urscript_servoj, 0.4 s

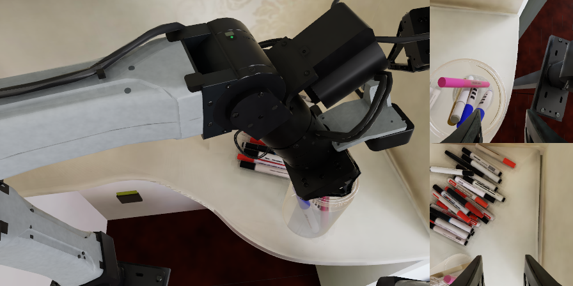R joints -1 81 95 -76 -11 -18, 316 -205 294, 46 17 -87, 34 -94 -1, 32. L joints -62 85 80 -52 12 4, 145 -116 235, 6 -57 -82, -94 -31 15, 35. Camera -57 -6 600, 54 13 -83, 15 -99 -6
servoj([-0.0203, 1.4175, 1.6517, -1.3266, -0.1841, -0.3152]) # right
rq_move(173) # right
servoj([-1.0803, 1.4775, 1.3927, -0.9096, 0.2174, 0.0640]) # left
rq_move(165) # left

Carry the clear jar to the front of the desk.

halt
